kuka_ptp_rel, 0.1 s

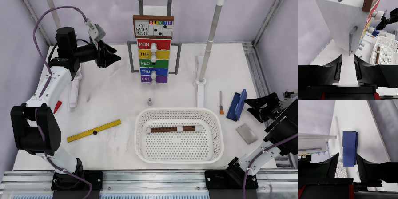R joints -50 100 41 4 -60 18, 310 -436 67, 84 34 -42, -23 -47 -85, 59. L joints -3 93 77 -5 58 18, 433 145 282, 46 -87 -20, -89 -47 0, 38. Camera -175 0 944, 51 2 -86, 0 -100 -2

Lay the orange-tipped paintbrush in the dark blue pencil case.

R: PTP_REL {A1 0.23, A2 -1.86, A3 1.16, A4 -3.18, A5 1.69, A6 -1.33}
R: GRIP(58.0)
